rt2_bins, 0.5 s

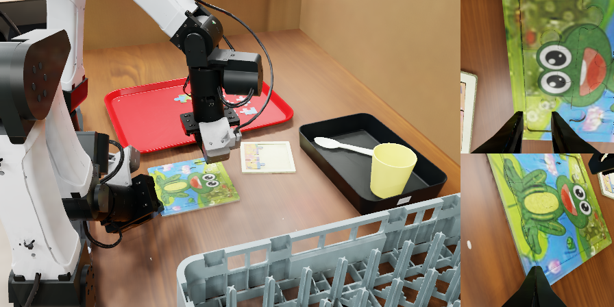R 153 -2 18, 64 46 -62, 77 -30 56, 0. L 278 90 40, 5 -3 -100, -100 -1 -5, 23. Camera 101 -631 570, 23 78 -58, 96 -28 0

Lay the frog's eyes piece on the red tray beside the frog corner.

0 128 128 128 128 128 128 255 126 129 122 130 133 127 192
